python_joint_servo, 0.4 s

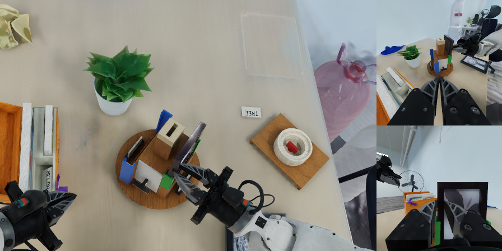R joints -52 -32 5 -106 46 -39 -8, 406 -16 185, 59 79 17, 80 -60 1, 15. L joints 41 20 -17 -128 -69 -1 -30, 334 218 230, 50 -71 -50, -82 -58 0, 0. Camera 11 193 1170, 45 -21 -87, -9 -98 19
right.servo_j([-0.904, -0.559, 0.083, -1.846, 0.797, -0.680, -0.139])
right.gripper.move(0.015)
left.servo_j([0.714, 0.350, -0.290, -2.227, -1.205, -0.015, -0.516])
left.gripper.move(0.000)

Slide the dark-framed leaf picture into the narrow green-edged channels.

right.servo_j([-0.916, -0.580, 0.079, -1.816, 0.793, -0.698, -0.145])
right.gripper.move(0.000)
